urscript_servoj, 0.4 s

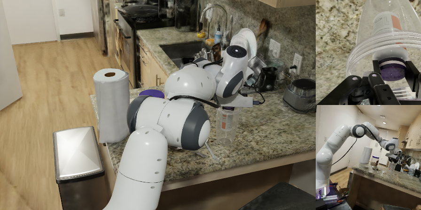R joints -20 26 2 -85 11 135 -29, 759 -216 166, 44 2 -90, -7 100 -1, 37. Camera -545 -202 912, 85 19 -50, 21 -98 0
servoj([-0.3414, 0.4465, 0.0314, -1.4834, 0.1987, 2.3501, -0.5146])
rq_move(148)

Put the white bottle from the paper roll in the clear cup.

servoj([-0.3436, 0.4477, 0.0335, -1.4761, 0.2041, 2.3416, -0.5097])
rq_move(105)
